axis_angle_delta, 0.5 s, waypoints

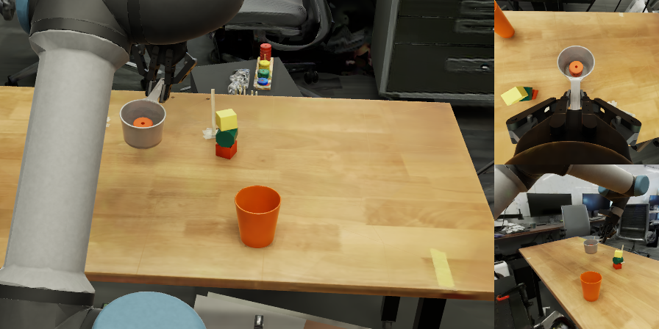R 691 160 123, -39 16 -91, 12 98 13, 18. Camera -432 -143 757, 81 9 -58, 11 -99 0

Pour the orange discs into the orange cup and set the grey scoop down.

position: -7.3 -10.3 8.2; rotation: 0.30 -0.74 0.60 33.7; gripper: 0.0
